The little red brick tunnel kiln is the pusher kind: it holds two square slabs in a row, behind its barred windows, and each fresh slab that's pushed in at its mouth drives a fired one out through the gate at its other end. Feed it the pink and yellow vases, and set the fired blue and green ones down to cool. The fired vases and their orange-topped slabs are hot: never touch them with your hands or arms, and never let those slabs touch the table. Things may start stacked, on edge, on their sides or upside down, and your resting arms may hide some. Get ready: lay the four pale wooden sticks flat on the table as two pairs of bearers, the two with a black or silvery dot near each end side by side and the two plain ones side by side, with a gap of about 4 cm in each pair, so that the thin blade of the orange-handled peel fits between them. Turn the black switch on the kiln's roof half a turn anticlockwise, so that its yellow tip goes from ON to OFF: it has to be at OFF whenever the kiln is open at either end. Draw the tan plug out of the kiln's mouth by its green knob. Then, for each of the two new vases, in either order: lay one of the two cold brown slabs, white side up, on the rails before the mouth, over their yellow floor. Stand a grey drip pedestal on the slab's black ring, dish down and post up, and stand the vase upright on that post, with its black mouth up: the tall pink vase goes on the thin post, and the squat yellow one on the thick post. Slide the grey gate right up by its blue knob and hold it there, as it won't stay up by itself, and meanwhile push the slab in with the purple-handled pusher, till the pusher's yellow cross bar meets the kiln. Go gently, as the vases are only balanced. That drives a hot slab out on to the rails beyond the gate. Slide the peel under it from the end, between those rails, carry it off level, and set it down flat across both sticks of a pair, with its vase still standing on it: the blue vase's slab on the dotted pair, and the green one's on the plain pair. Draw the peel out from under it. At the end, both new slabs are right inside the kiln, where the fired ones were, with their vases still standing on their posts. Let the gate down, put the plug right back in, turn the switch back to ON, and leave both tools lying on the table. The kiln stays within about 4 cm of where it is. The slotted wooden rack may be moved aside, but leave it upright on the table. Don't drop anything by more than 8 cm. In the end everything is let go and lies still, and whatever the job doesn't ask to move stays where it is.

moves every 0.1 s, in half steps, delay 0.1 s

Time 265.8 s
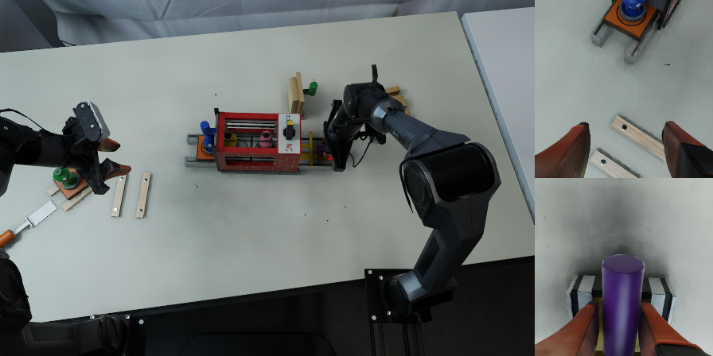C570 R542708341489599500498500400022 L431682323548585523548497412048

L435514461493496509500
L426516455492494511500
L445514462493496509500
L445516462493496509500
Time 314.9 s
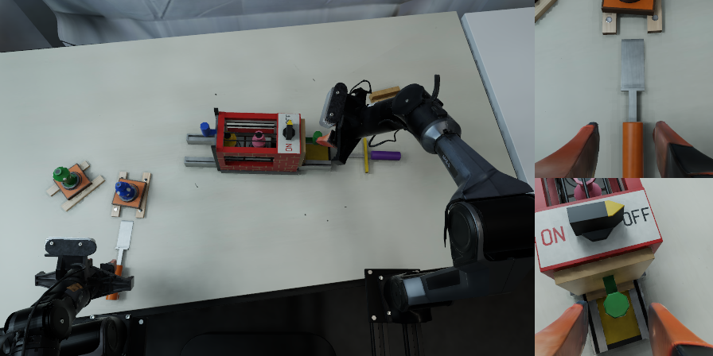C570 R534683342448583521531495595036 L424695274497589546600506494035

R490456486518464474500
R490460488518464474500
R490464488518464474500
R489464490518464472500
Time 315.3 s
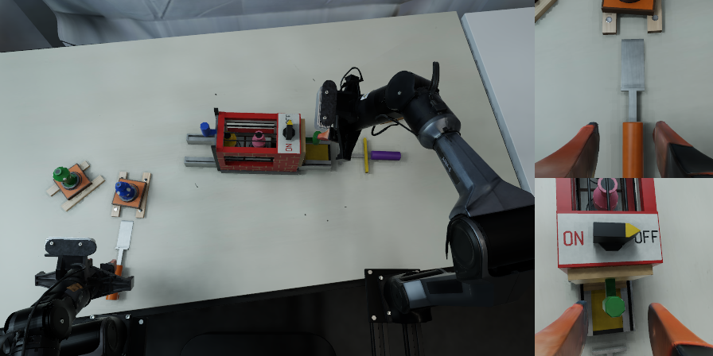C570 R532675341455587520510483598036 L424695274497589546600506494035

R491468491518464472500
R491470493520464473500
R493472493520462473500
R491474493520462473500
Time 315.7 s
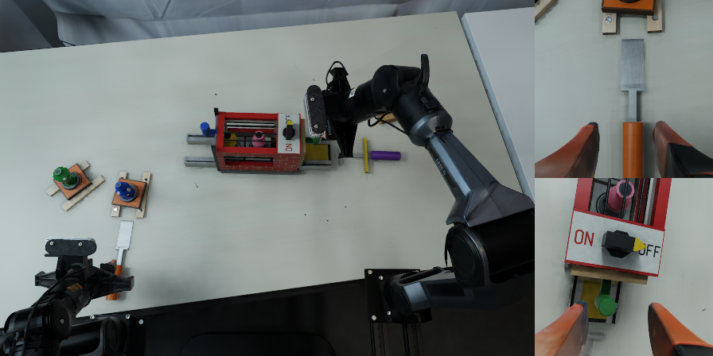C570 R530671340464591521488473596036 L424695274497589546600506494035

R493478493520462473500
R493480493520464473500
R493482495520464473500
R493482495522464473500
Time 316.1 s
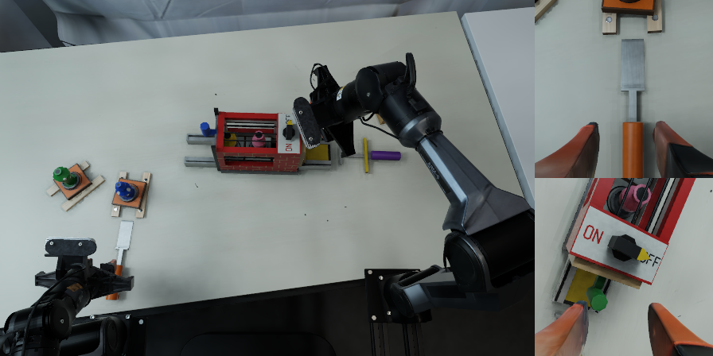C570 R528668339473593524464467587036 L424695274497589546600506494035

R492486497522464473500
R492488499522464473500
R490488501524464473500
R490490503524464473500
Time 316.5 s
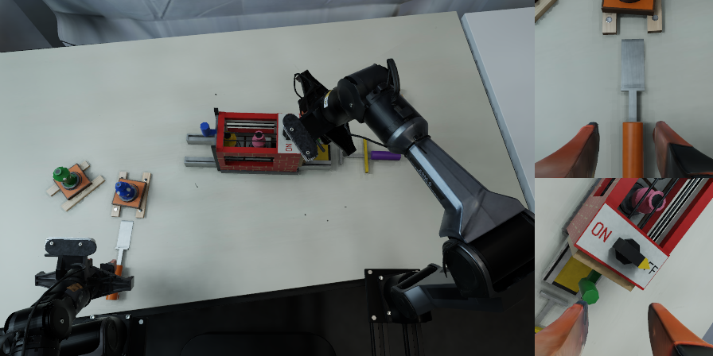C570 R525668338481594528443466575036 L424695274497589546600506494035

R489494505524462473500
R489496505524462473500
R489500505524464473500
R490508501522464473500
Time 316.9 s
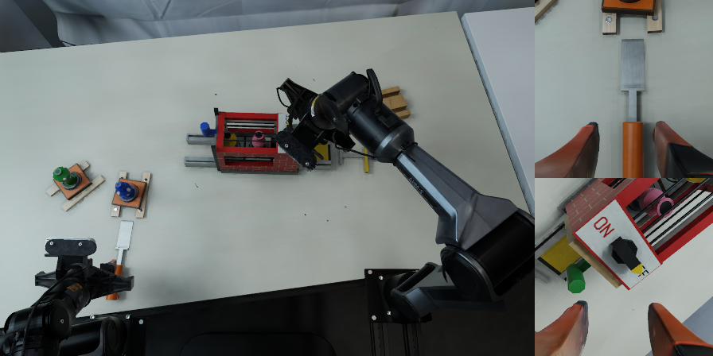C570 R523667339487592536424468557036 L424695274497589546600506494035

R492514499522464473500
R492516501522464473500
R490520501522462473500
R490520501522462473500
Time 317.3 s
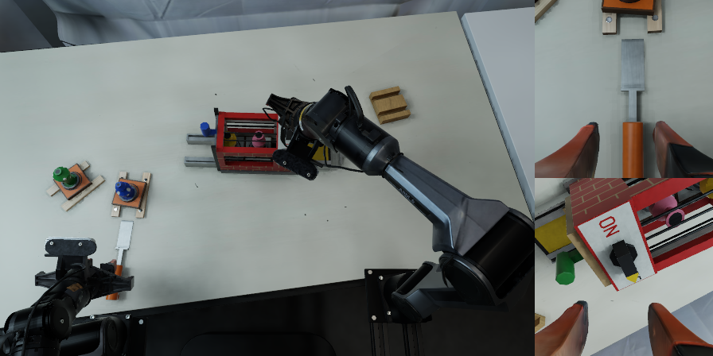C570 R520669338492589544411474537036 L424695274497589546600506494035

R490524501520464473500
R492526501517468476500
R494524501515474480500
R496524501512480484500
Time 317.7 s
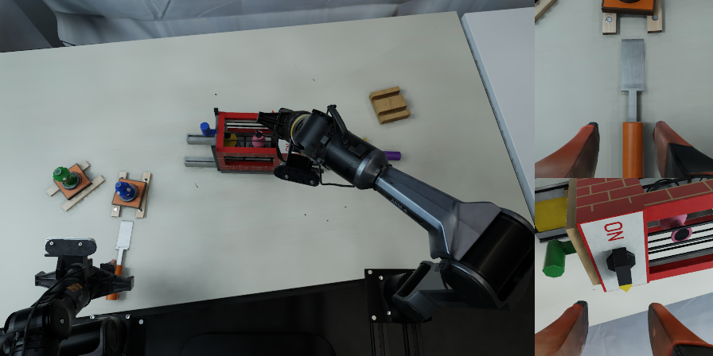C570 R518672338494585552403483517036 L424695274497589546600506494035

R498524500508484485500
R498526500508486487500
R498526500506488489500
R498526500505488491500
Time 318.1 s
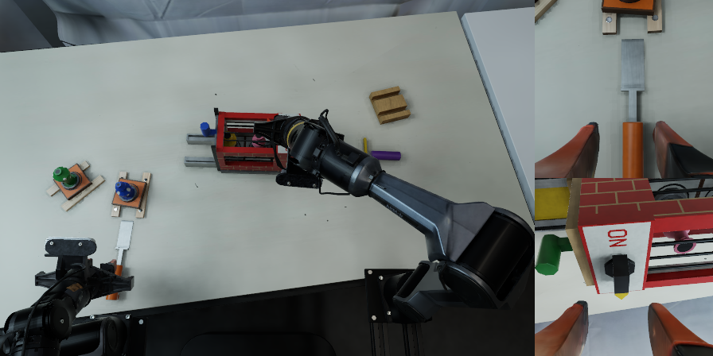C570 R517675338495583556401489507036 L424695274497589546600506494035

R500520500503492492500
R502514498503496494500
R504510499
R504510499
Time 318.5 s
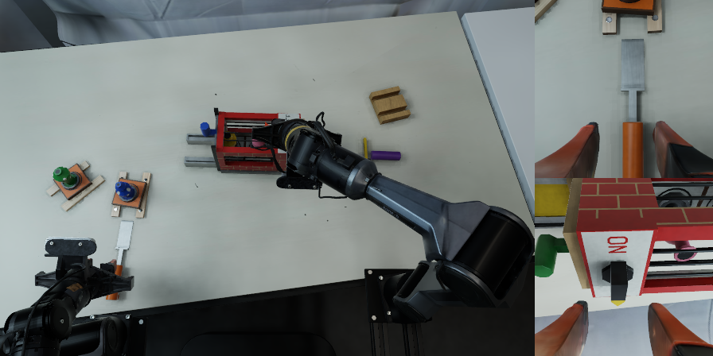C570 R517676339495582558400492503036 L424695274497589546600506494035

R504510499
R504510499
R504508499
R502506500
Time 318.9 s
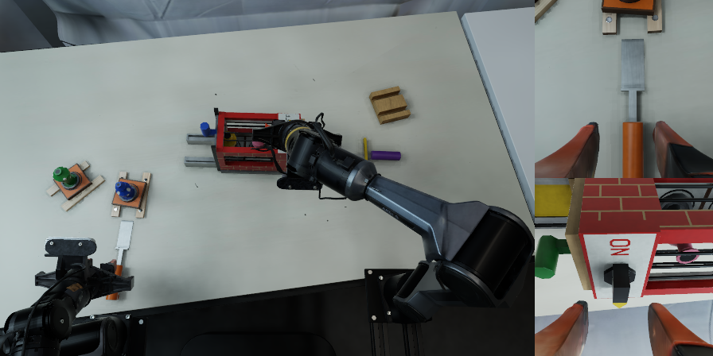C570 R517677338495581558400492503036 L424695274497589546600506494035

hold
hold
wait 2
R501510506
R500516512
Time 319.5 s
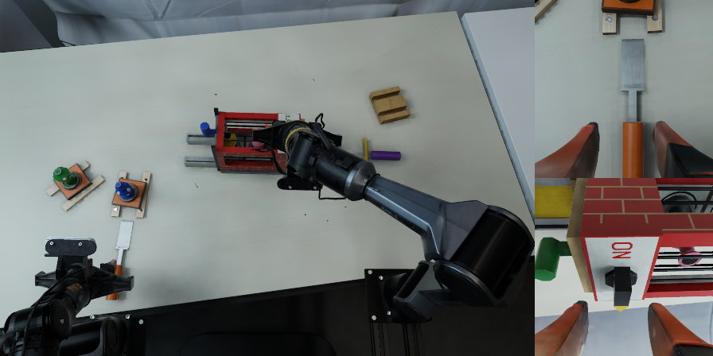C570 R517677338496581558400493502036 L424695274497589546600506494035

R500520514498500500500
R502518514
R504510513
R505508511
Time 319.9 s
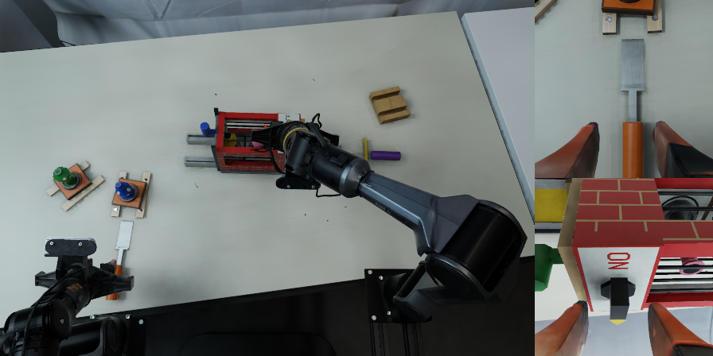C570 R516681340495582557400493502036 L424695274497589546600506494035

R504510513
R504512515
R504512515
R505508511
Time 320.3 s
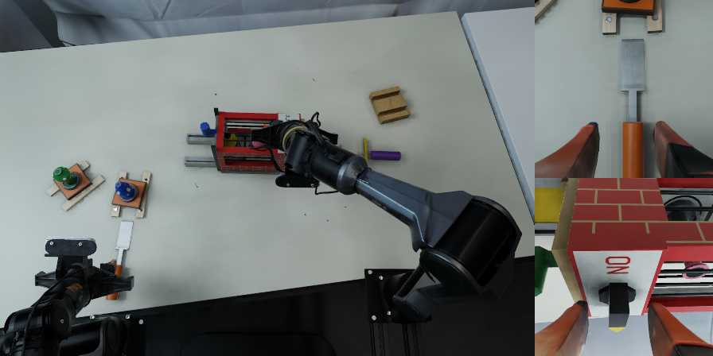C570 R516683341495582557400493501036 L424695274497589546600506494035

R505504507
R505500505
R505500505
R505500505
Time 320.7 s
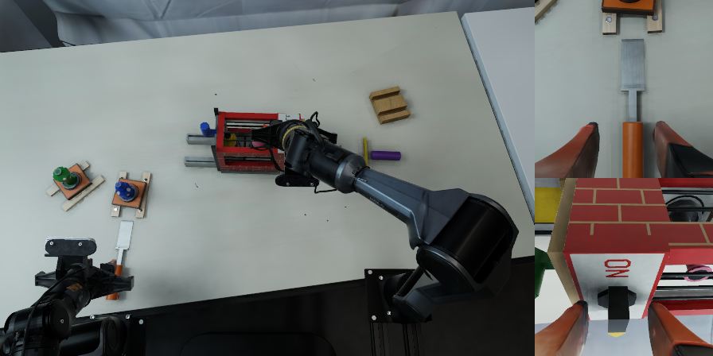C570 R516683342495582557400493501036 L424695274497589546600506494035

R505500505
R504498503
hold
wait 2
R500498500500500500475
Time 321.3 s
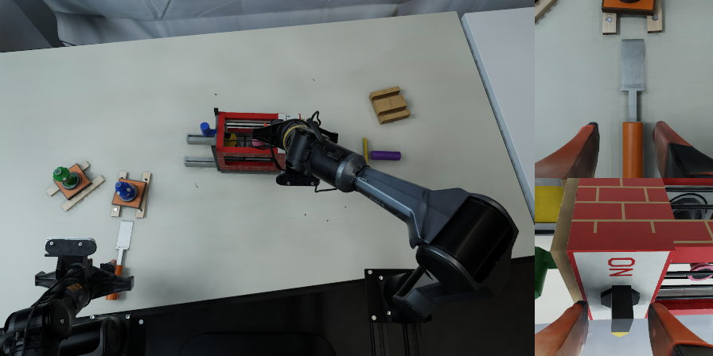C570 R517683342495582557400493502036 L424695274497589546600506494035

R500500500500500500475
R500500500500500500487
hold
hold
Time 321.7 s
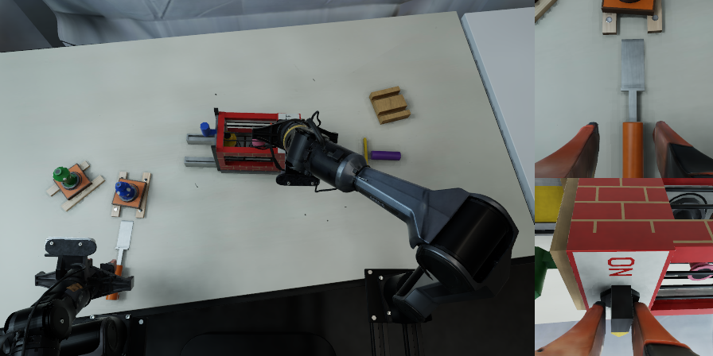C570 R517683342495582557400493502013 L424695274497589546600506494035

hold
R502500500496506501500
R504500499492510503500
R504500499487516506500
R502498500485520508500
R500498500483524508500
R500498498481524509500
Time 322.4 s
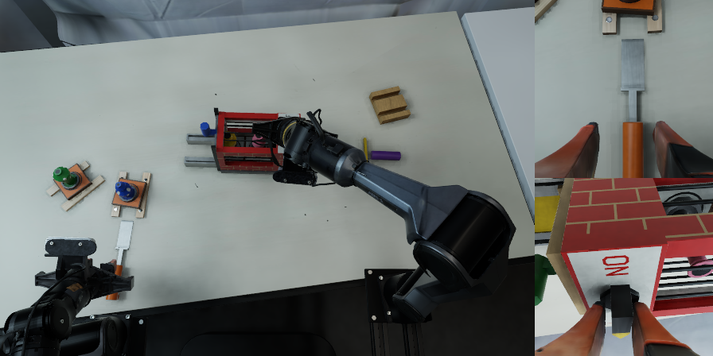C570 R517684342497585552401490510014 L424695274497589546600506494035

R500498498480526511500
R500498498480524511500
R500498498480524511500
R500498498478524511500
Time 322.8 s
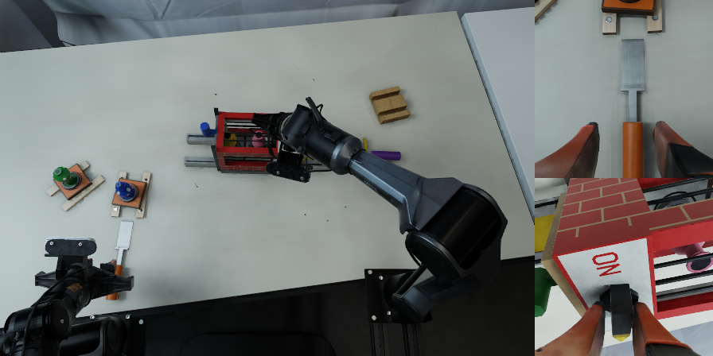C570 R517684342499590544404487524014 L424695274497589546600506494035

R500498498478524511500
R500498498476524511500
R500498498478522511500
R501498496479520509500
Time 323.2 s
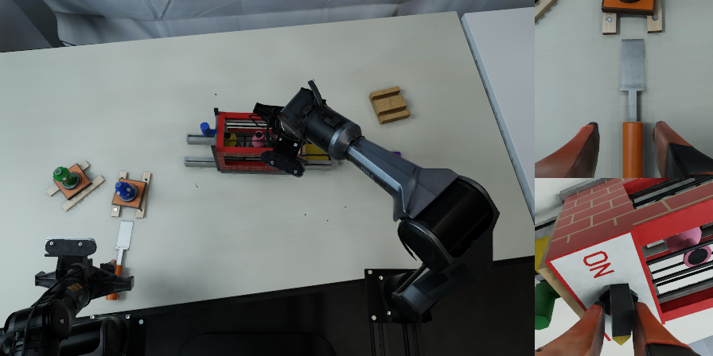C570 R517684342499594533409485538014 L424695274497589546600506494035

R499498496481520509500
R498496498481518509500
R500496498484540514500
R500496498489560519500
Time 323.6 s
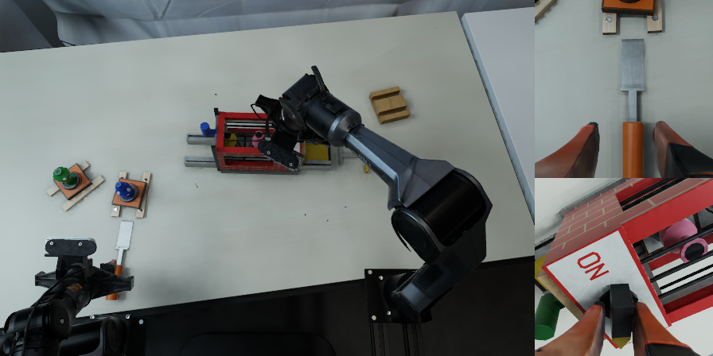C570 R517684342497597524415485550014 L424695274497589546600506494035

R500496498492592525500
R498496498494614529500
R500496498494626531500
R500494498493630533500
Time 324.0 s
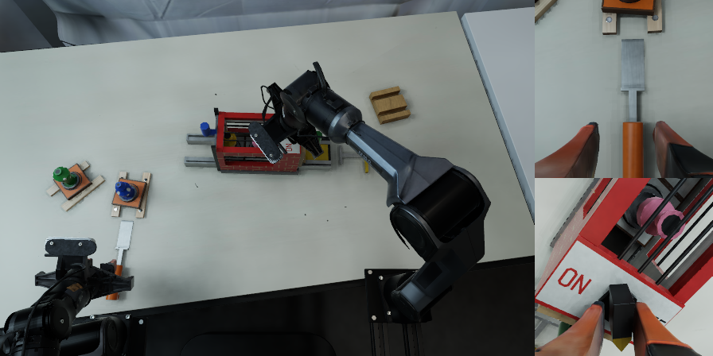C570 R517684342497597522451479584015 L424695274497589546600506494035

R498494498493630533500
R498494498493630533500
R498494498493630533500
R498496498493630533500
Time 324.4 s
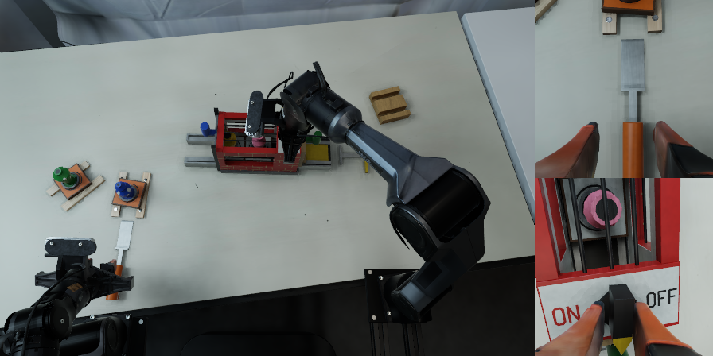C570 R517684342497598522523480595015 L424695274497589546600506494035

R498496498494630531500
R498496498494628531500
R501496496494622529500
R498496498496616528500
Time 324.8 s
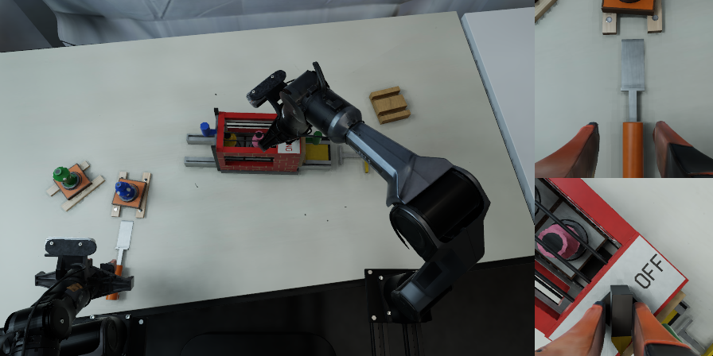C570 R517684342497598522583491555014 L424695274497589546600506494035

R500496498497596524500
R500496498495580520500
R500496498496548512500
R500496498499524506500
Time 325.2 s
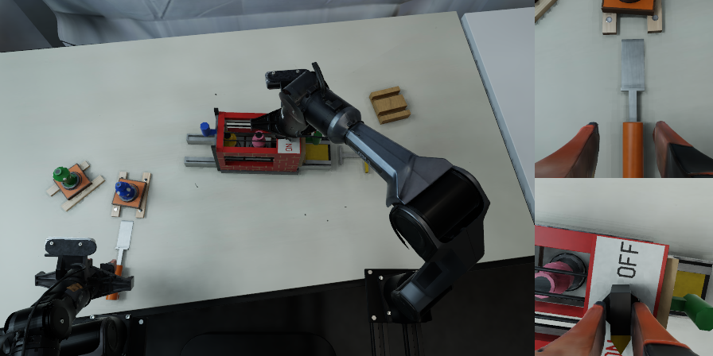C570 R517684342497598522600502505013 L424695274497589546600506494035

R500496500500508502500
R502496500
R502496498
R502496498
R502496500
R500496500
R500496502
R500496502
R500496502
R500496502
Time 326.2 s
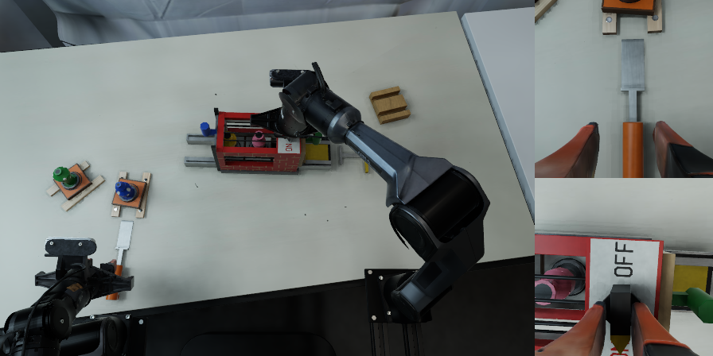C570 R517684342497598522600504499013 L424695274497589546600506494035

hold
hold
hold
R500500500500500500522
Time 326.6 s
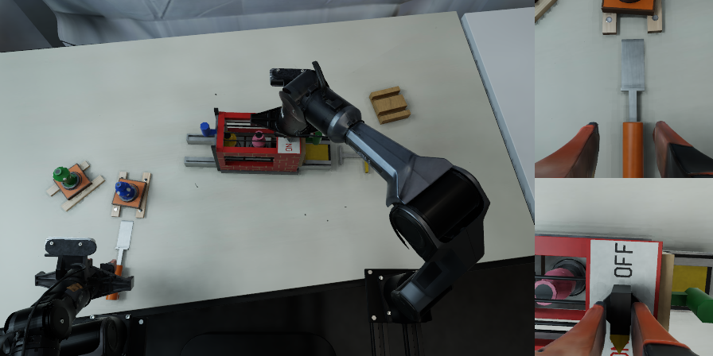C570 R517684342497598522600504498013 L424695274497589546600506494035

R500500500500500500522
R498500500500500500512
hold
hold
